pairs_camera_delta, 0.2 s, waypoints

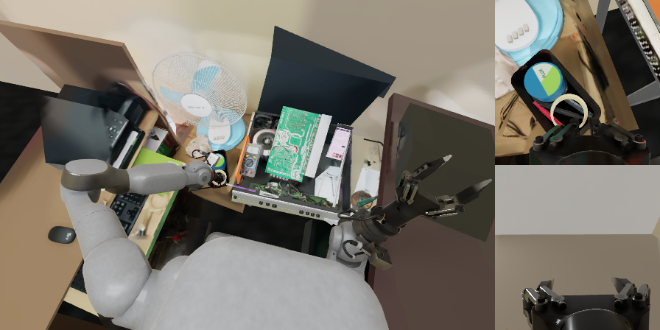R 382 9 435, 42 -63 -65, 88 46 12, 88. L -134 56 1204, 17 9 98, 86 48 -19, 13. Camera 1028, 0 -37 -93

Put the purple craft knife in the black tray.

R: position x=+0 y=+0 z=+0 grip=+1 | L: position x=+1 y=-17 z=-59 rotation rx=+0.4 ry=+0.7 rz=-0.1 grip=-1
